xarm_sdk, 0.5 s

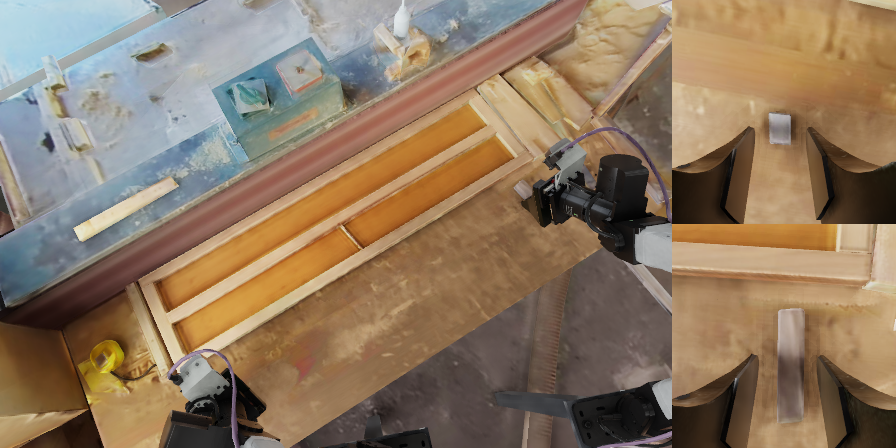R 425 -193 31, 72 34 -61, 42 -91 -2, 47. L 144 463 24, 48 29 -82, 52 -86 0, 42. Camera 135 205 899, 34 1 -94, -18 -98 -8
right.set_servo_cartesian([424.8, -193.3, 31.1, -178.5, -52.7, 23.4])
right.set_gripper_position(457)
left.set_servo_cartesian([144.2, 463.5, 24.0, -179.8, -34.5, 31.0])
left.set_gripper_position(413)

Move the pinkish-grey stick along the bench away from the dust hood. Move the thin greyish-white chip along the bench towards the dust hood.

right.set_servo_cartesian([428.7, -193.1, 21.0, -178.8, -52.9, 23.7])
right.set_gripper_position(451)
left.set_servo_cartesian([144.5, 464.1, 17.2, -180.6, -34.0, 31.9])
left.set_gripper_position(423)
